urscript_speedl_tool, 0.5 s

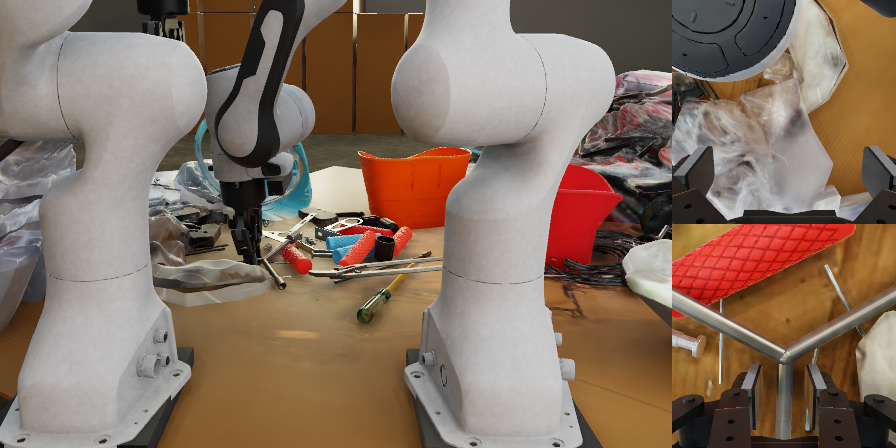R -145 385 1072, 8 99 9, -9 10 -99, 26. L -257 86 1013, -1 100 2, -3 2 -100, 85. Camera 408, 0 29 96, 100 0 0

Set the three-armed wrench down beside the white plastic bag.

speedl(in_tool([-0.002, 0.000, -0.004, 0.01, 0.00, 0.00]), a=5) # right
rq_move(254) # right
speedl(in_tool([0.000, 0.000, 0.000, 0.00, 0.00, 0.00]), a=5) # left
rq_move(0) # left
